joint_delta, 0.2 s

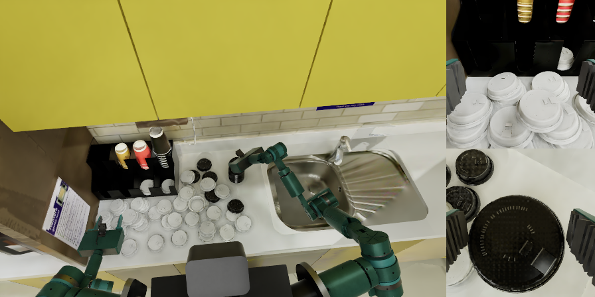R joints -52 83 77 -81 19 80 -3, 608 -121 154, 49 32 -81, 54 -84 -1, 70. L joints 117 97 -90 -122 26 27 -22, 361 461 168, 94 -3 -35, -3 -100 0, 80. Camera -96 -13 1300, 57 -3 -82, -9 -100 -2

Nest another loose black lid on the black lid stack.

R488500498508498480497497
